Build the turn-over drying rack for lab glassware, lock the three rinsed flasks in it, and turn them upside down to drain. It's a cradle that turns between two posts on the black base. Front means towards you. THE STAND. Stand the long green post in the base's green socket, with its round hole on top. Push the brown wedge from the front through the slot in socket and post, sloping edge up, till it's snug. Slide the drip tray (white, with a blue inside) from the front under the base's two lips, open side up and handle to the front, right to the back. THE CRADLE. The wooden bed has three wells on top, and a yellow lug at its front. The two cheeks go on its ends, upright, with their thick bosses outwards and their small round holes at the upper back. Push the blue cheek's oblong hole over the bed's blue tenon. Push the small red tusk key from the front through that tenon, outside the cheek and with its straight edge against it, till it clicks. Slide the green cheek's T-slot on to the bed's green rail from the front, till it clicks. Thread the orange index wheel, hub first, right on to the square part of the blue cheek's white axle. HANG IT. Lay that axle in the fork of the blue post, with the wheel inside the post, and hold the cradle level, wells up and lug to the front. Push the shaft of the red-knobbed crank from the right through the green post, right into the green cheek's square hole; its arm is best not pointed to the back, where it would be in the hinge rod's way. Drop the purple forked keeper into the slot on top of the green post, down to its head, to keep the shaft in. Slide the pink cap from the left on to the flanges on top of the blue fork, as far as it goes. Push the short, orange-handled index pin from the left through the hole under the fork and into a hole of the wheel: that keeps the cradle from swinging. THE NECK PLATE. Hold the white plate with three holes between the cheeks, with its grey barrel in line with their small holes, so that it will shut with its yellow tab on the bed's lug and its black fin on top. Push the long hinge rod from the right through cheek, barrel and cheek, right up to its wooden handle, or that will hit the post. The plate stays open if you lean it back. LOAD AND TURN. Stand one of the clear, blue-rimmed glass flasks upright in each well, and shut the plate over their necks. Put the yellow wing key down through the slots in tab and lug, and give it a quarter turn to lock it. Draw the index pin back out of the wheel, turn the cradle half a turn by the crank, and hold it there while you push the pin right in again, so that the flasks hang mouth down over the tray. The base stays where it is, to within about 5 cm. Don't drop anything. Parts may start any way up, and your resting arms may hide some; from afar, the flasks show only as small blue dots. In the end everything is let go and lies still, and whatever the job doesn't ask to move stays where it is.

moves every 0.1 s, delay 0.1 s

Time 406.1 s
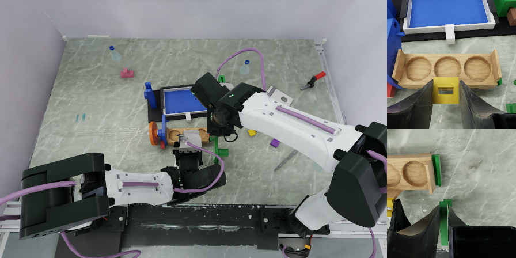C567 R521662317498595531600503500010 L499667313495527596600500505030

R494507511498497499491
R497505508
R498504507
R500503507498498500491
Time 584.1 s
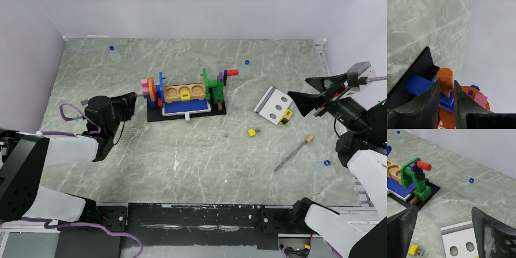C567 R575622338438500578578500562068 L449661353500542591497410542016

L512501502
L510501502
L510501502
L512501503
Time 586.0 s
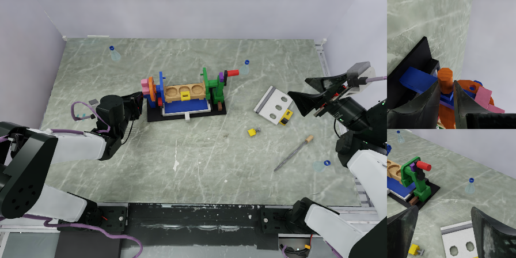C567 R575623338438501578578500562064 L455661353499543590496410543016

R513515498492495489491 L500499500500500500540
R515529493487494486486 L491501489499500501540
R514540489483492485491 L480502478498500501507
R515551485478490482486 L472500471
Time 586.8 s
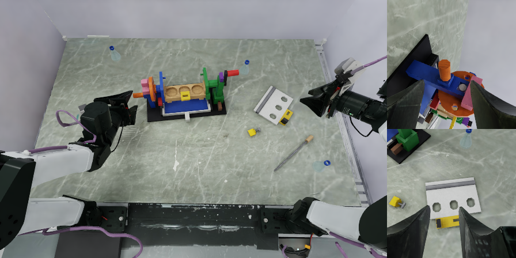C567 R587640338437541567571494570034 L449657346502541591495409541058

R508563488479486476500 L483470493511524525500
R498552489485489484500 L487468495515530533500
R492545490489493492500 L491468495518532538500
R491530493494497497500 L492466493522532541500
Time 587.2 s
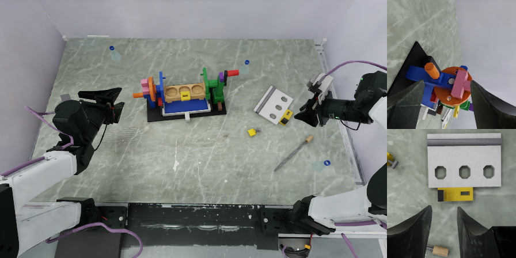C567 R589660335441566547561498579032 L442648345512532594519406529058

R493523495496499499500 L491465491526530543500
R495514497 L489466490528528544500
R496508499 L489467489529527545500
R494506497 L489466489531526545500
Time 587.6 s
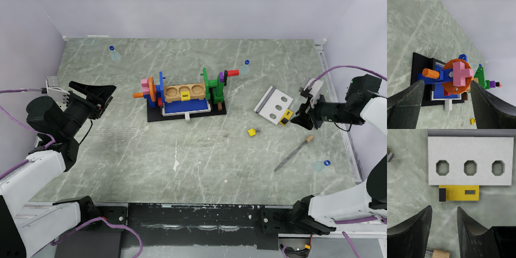C567 R588665334443569545560497580032 L439640343528520594554416501058

R493506496498499502500 L488465488532525545500
R493506495497499503500 L487468487532523544500
R495505496498500503500 L487472486531522543500
R495504496498500503500 L488476486529519539500
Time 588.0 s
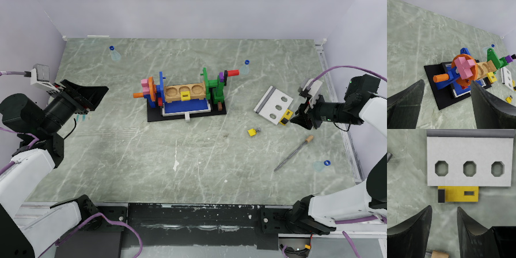C567 R588666334443569545560497580032 L434631341544508589577445468058

R495503496498500502500 L489479487528517536500
R495503496498500502500 L491483487524514530500
R495503495498500502500 L492485489522512526500
R495503495498500502500 L494486492517509520500
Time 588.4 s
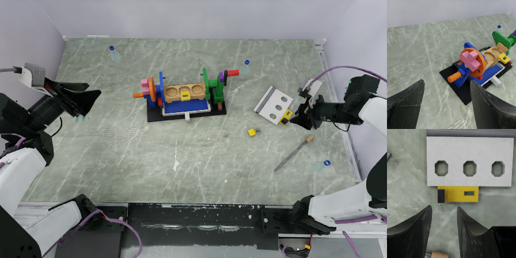C567 R588666335443569545560497580032 L431627338556503583581478446058

R495503495498500502500 L495488495514506516500
R495502496498500502500 L496491497510503511500
R495502496498500502500 L495495497506501507500
R495502496498500502500 L494497498504499505500
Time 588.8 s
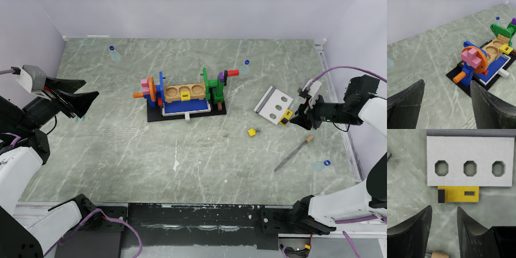C567 R588666334443569545560497580032 L432624337563501578578494438058

R495502496498500502500 L493497498503498503500
R495502496498500502500 L493497499503498503500
R495502496498500502500 L493497499502498502500
R496501497 L493497499502497502500
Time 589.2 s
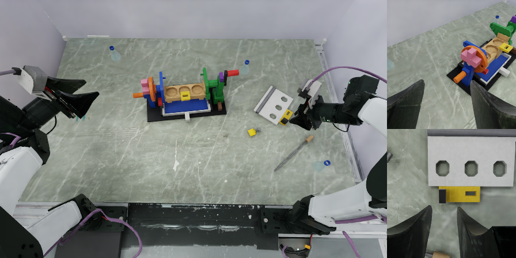C567 R588667334443569544560498580032 L432624337563501577577496437058

R497500498 L493497499502497502500
R498500498 L492497499502497502500
R498500498 L493498499502497502500
R498500499 L492498499502497502500
L493498499502497502500
L492498499502497502500
L492498499502497502500
L492498499502497502500
L492498499502497502500
L493498499502497502500
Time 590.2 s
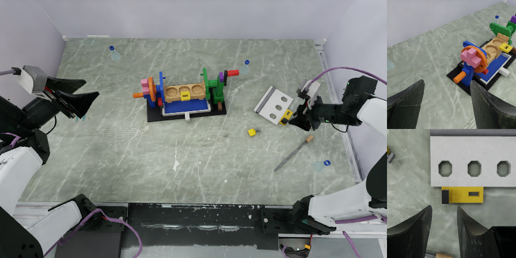C567 R587667334442569544560499580032 L432624337563501577577497437058

L494498499502498502500
L497499499
L498500499
L498500499
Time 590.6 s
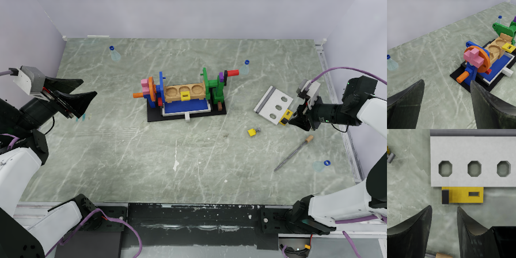C567 R587667334442569544560499580032 L430623336562501578578499438058

L498500499
L498501499
L498500499
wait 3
R497505501
R494511503
R492515504500499501500
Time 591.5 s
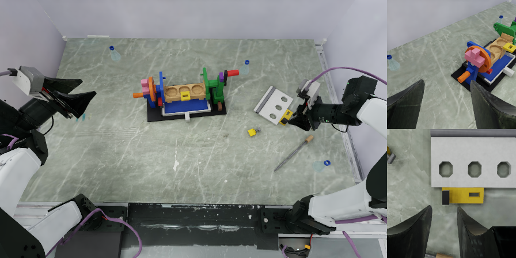C567 R586667333442569543560500580032 L430623336562500578578500438058

R493517506
R496513508
R499508508503501499500
R499506508503501499500
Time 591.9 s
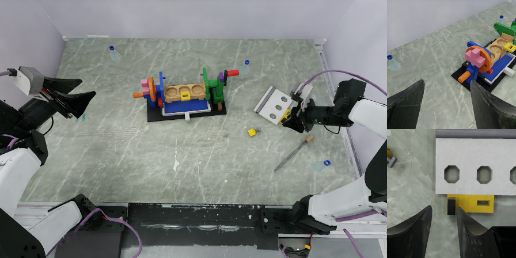C567 R583672333440569541559503581032 L430623336562500579579500438058

R500506508503501499500
R500507507
R499508507
R499508506
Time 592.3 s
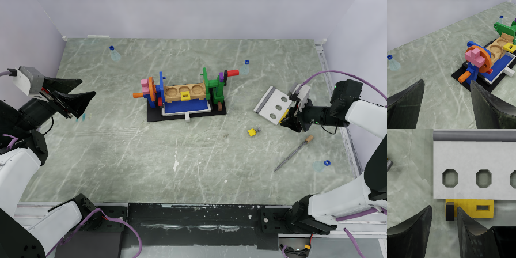C567 R583674335440568542559502581032 L430623336562500579579500438058

R500506506
R502504505
R503502505
R503501504
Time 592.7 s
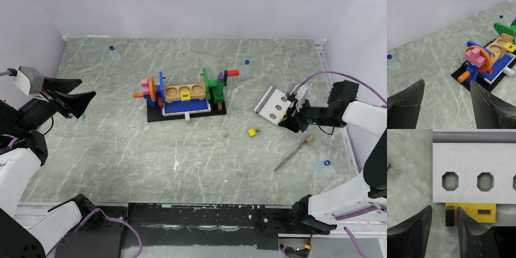C567 R582675335440568542559502581032 L430623336562500579579499438058

R502501504
R502501503
R502501503
R503501503
R503502503
R503502503
R503502503
R503502503
R503501503
R502501502
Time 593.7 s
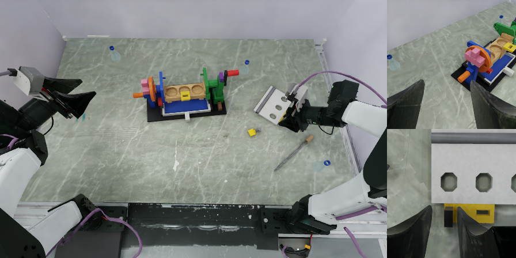C567 R582675336440568543559501581032 L430623336562500579579499438058

R502501502
R502501501
R502501501
R502501501
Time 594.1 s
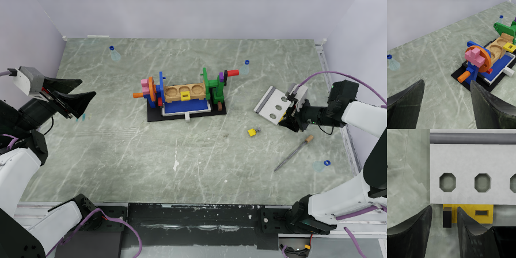C567 R582676336440568543559500581032 L430623336562500579579499438058

R502501501
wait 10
R501500499500500500468
R501500499500500500468
R500500499500500500480
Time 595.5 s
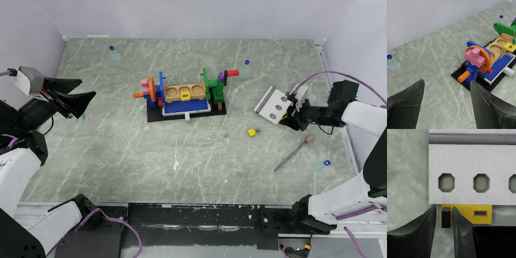C567 R582676336441568544559500581015 L430623336562500579579499438058

R499501499500500500491
R499501499500499500491
R500500499500500500490
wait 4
R502483507503500499490 L511504503500501502495
R505465514507500498490 L521508506500503505495
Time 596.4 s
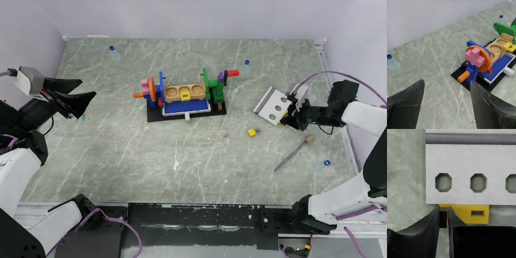C567 R582676336441568544559500581010 L430623336562501579579499438058

R505454513506501498490 L540510509504507512489
R504444513505501498490 L553510511508511518493
R491438512499505497490 L563510509512513524488
R477438507490508498490 L566510507516514528493
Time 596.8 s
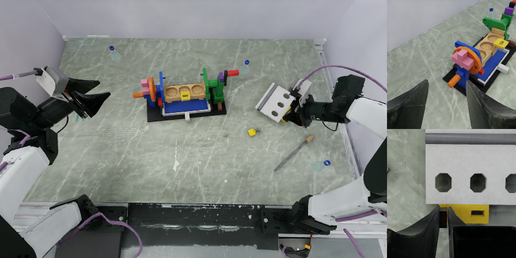C567 R583669338442568545560499580010 L443627337570504571571509430047

R456441499481513499490 L567511503519514531489
R442443493474518499491 L566509501521515532493
R437446486472524498490 L565508497523516532489
R437447481473528497490 L564508493525517531493
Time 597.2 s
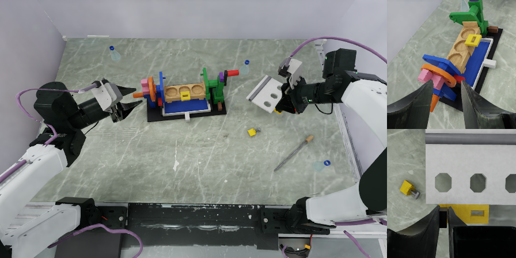C567 R568655340446576536565510575010 L467632334581515556549536420034

R440450477475532495490 L562510488526517530494
R443452475478535494490 L561511484526518530500
R445452473483536494490 L557507483527517527500
R447455472486537494490 L554503484527517524500
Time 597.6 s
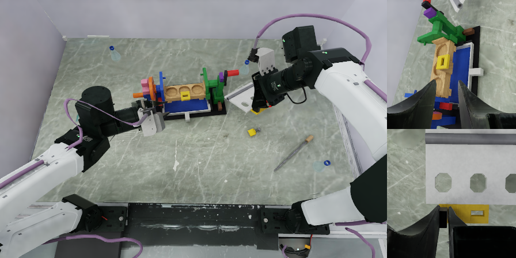C567 R546644333456586526579524556010 L487637325587527540516562423027

R455459473490536495491 L547500490525513519500
R460461476493535496490 L543496495523511514500
R471469480496531496491 L537493505518507508500
R478477482497528496491 L533491511514504504500
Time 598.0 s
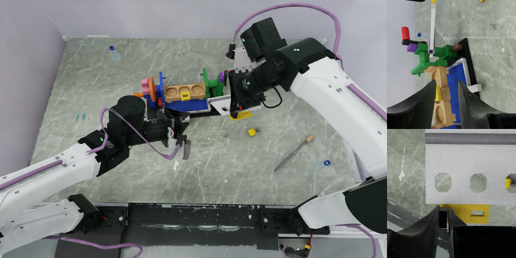C567 R528635324466591524592526531010 L502641319588537531490577437027

R486485486498521497490 L525483516512501500500
R490490488498516497491 L522474517511501497500
R495489496500511499491 L517471514510500495500
R498488502502507499490 L514474511509501495500
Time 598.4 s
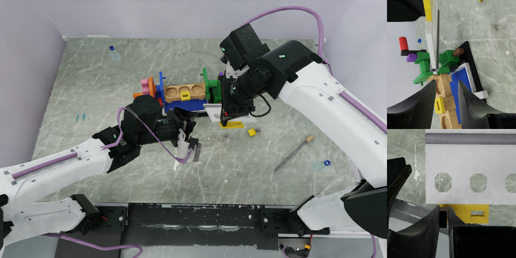C567 R522633317473593523596524514010 L507642321587539531485580442027

R500488506504505500491 L511481507507500496500
R500487507505503500490 L511484505505501497500
R501487508505502500491 L510485505505500497500
R501487508505502500490 L511485505504501497500
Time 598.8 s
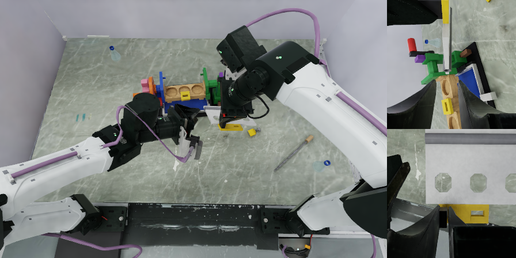C567 R522633316475594523597524509010 L507640322587537532486582444027

R501487508505502500490 L511485505504501497500
R500487507505501500490 L511485504504501496500
R500487507505501500490 L511485504504501496500
R501487507505501500491 L511485504504501496500
R501487508505501500491 L511485504504501496500
R501487507505501500491 L511485504504501497500
R500487507505501500491 L510486504504501497500
R500487507505501500490 L507488503503500497500
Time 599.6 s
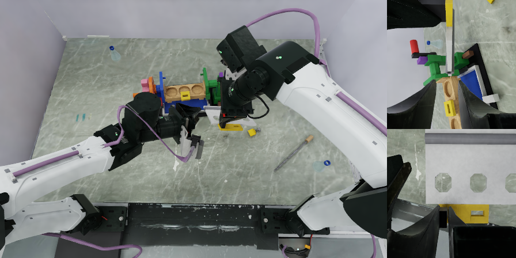C567 R522633316475594523597524509010 L509639322587536532486583445027

R500487507505501500491 L504492502
R501487507505501500490 L503494502
R501487507505501500490 L503495501
R501488507505501500490 L503495501
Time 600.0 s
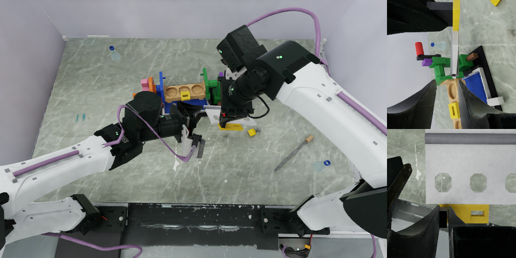C567 R522633317475594524597524509010 L509637323588534533487584447027

R501491505504501500491 L502496501
R501491505504501500491 L502496501
R501491505504501500491 L502496501
R501491505504501500490 L502496501
R501491505503501500491 L502496501
R500491505503501500491 L502496501
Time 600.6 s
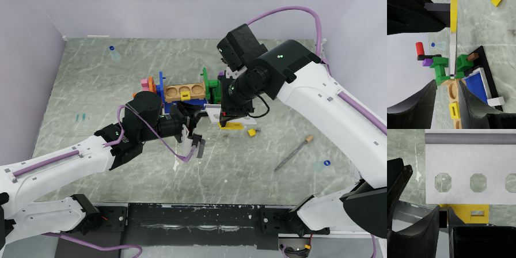C567 R522633317475594524597523509010 L509637323588534533487584447027

R500491505503501500490 L502497501
R500491504503501500490 L502497501
R500492504503501500490 L501498501
R500492504503501500491 L501498501
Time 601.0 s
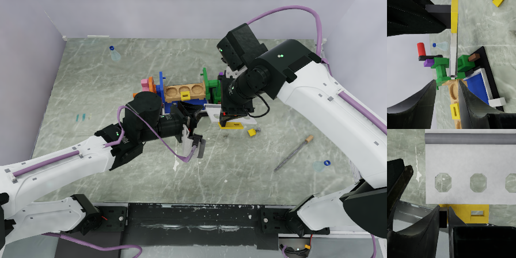C567 R522632317475594524597523509010 L510636323588533533488584448027

R500492505503501500491
R500492505503501500490
R500492505504501500490
R500492505504501500491
R500492505503501500490
R500492504503501500491
R500492504503500500491
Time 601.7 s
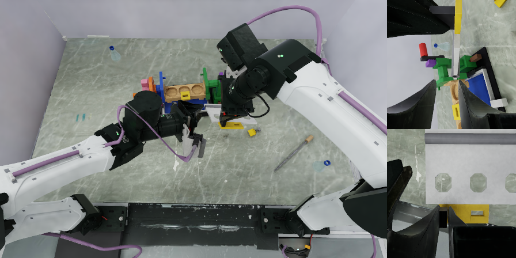C567 R522632317475594524597523509010 L510636323588533533488585448027

R500492504503500500491
R500492504503500500490
R500492504503500500491
R500492504503500501490
R500492504503500500491
R500495503
R501496502
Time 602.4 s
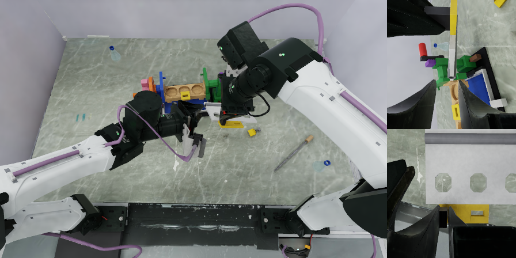C567 R522631318475593526597523509010 L510636323588533533488584448027

R501497502
R501497502
R500497501
R500497502 L504503502500500501500
R500498502 L507505503
R500498502 L509506504500501502500
R500498502 L507504503
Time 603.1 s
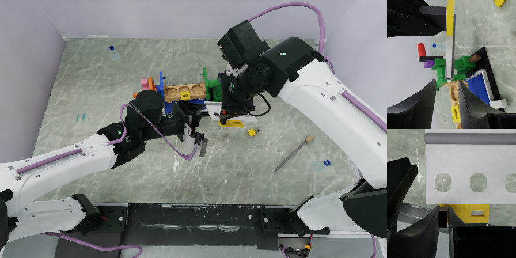C567 R522631318475593526597523509010 L511637324588534533487584447027

R500498502 L507501503
R500498502 L507501502
R500498501 L508503502502501501500
L508502503
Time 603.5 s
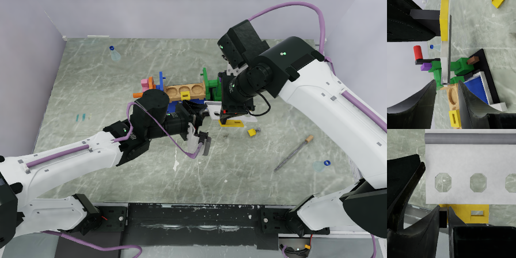C567 R522630318475593526597523509010 L513639324588536532486583446027

L506499503
L504497502
L502496501
L502496500
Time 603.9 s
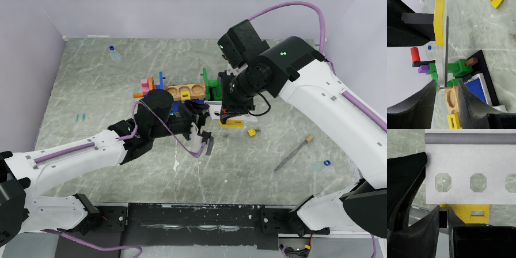C567 R522630318476593527597523509010 L514640325587536532486583446027

L502496500
L501497500
L502496500
L502497500
L501497500
L501497500
L501497500
L501497500
L501497500
L501497500
L501498500
hold
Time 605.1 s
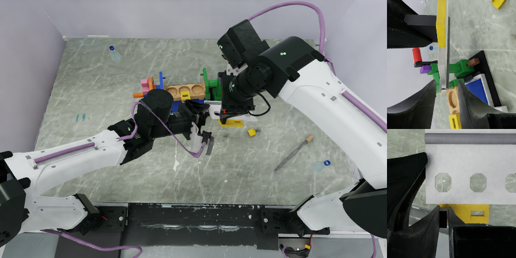C567 R522630318476593527597523509010 L515639325588536533486583447027

hold
hold
hold
L504500501502501501500
L507500502503501501500
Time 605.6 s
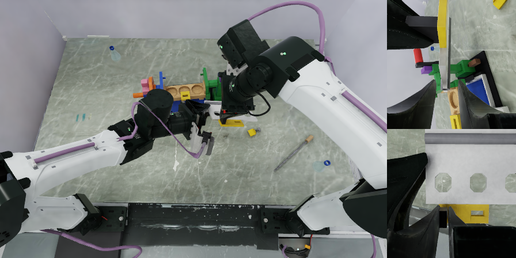C567 R522630318476593527597523509010 L515639325588535533486584447027

L509500503504501502500
L509500504503501501500
L508500505
L507501505502500500500
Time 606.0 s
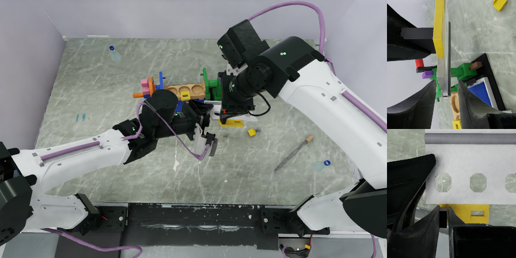C567 R522630318476593527597523509010 L517640325588536532484585450027

L507501505
L505501503
L503499502
L501498502
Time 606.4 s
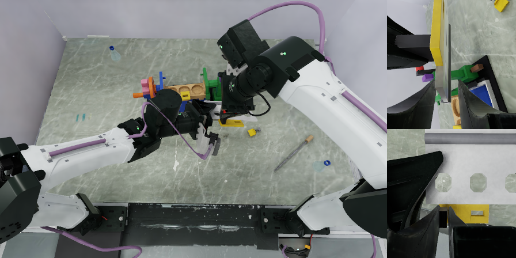C567 R522630318476593527597523509010 L519640326588536532483585451027

L500498502
L500499502
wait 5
L500499501500499500473
L500500501500499501473
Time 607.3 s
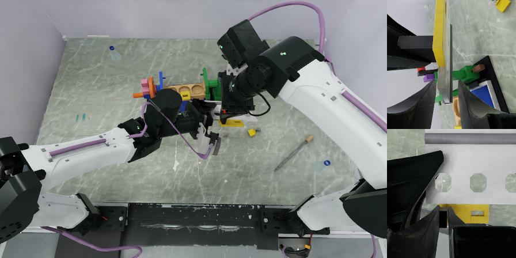C567 R522630318476593527597523509010 L519640326588535532484586451023

L500500500500500501483
L500500500500500500495
L500500500500500500495
L500500500500500500495
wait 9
R500500500500500501521
R500500500500500501521
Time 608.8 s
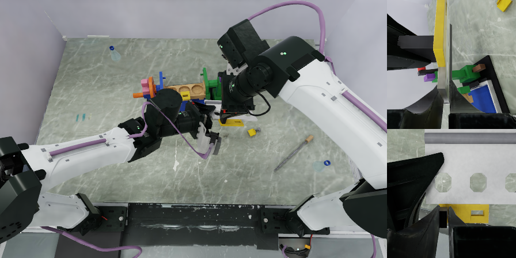C567 R522630318476593527597523509010 L519640327588535533484586451006

R500500500500500501520
hold
hold
hold
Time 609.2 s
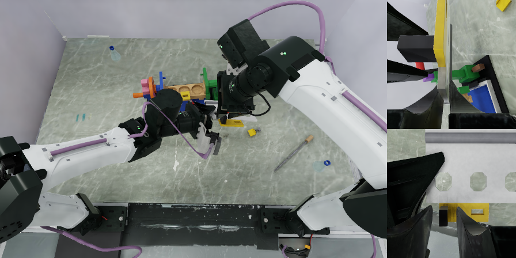C567 R522630318476593527597523509030 L519640327588535533484586451006

hold
R503493498
R506485496
R509476494
R512468492
R520468490498503500500
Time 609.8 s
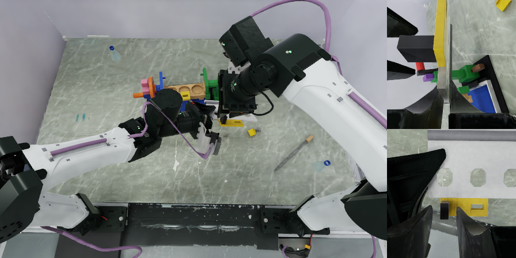C567 R523627318475593528597523510030 L519640327588535533484586451006

R529472488495505500500
R549496486489512497500
R565516486484518496500
R573531493484522496500 L499487502499500500495
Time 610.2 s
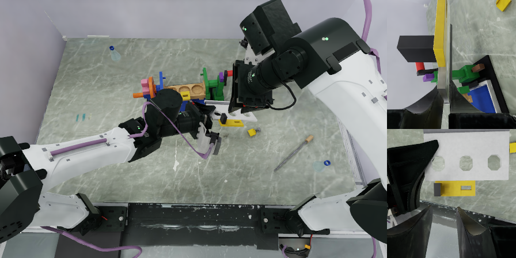C567 R531619317475592529597525503030 L519640327588535533484586451006

R573539498484524497500 L498476503498500499495
R568541502485523499500 L497460513493499499495
R565542504486522500500 L496449520489499498495
R564545506486522500500 L485448532477498497495
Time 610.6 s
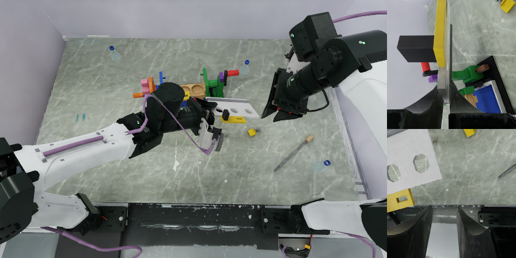C567 R555629316485597520594521473030 L521634329587536532483585450006

R563547507486522501500 L474457538467497498495
R563549507486521500500 L460478539454496497495
R565553506485521499500 L454501534444497497495
R563555504485520499500 L448521525437498494495
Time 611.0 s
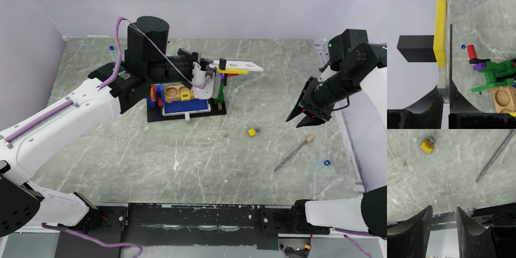C567 R577641318489599513583516447030 L514609347588534532494577436006

R562554503486519498500 L446526518435498490495
R557553502487518498500 L446526512436498485495
R552553501488517498500 L447522510438497482495
R541550499489514499500 L453525507443497480495
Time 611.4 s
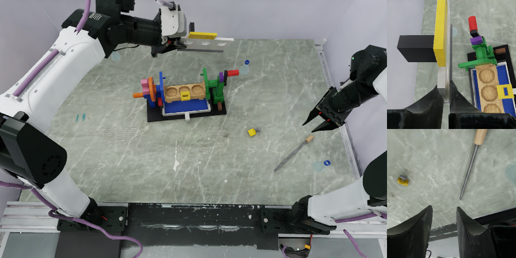C567 R596654320491599505570510429030 L496612362589540522506538408006

R533547497490512499500 L458527506447497479495
R522540500493507499500 L473532500454499482495
R515534502496503498500 L487532497462501485495
R509524500496501498500 L498535493471503488495
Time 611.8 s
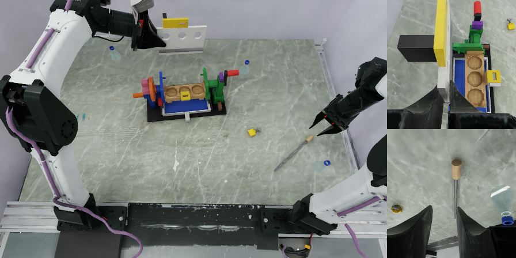C567 R606665321492600501562506422030 L482621371592535514516497401006

R506518496495501498500 L503537490478503491495
R504514492494501499500 L504525492486503492495
R502513490493501500500 L504516494491503493495
R501513489493501501500 L503509495494503493495
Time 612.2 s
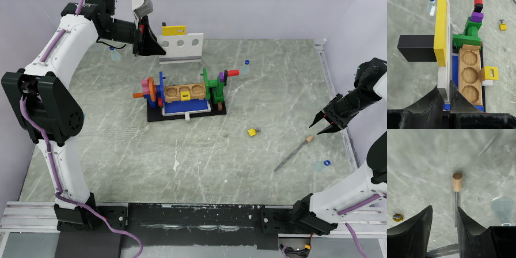C567 R607667324495600503562506422030 L482629372593534510516483403006

R500513489493501501500 L502507494493503493495
R500513489493501501500 L502507492492503493495
R500513489493501501500 L502508491491503494495
R500513488493501501500 L502508490491503494495
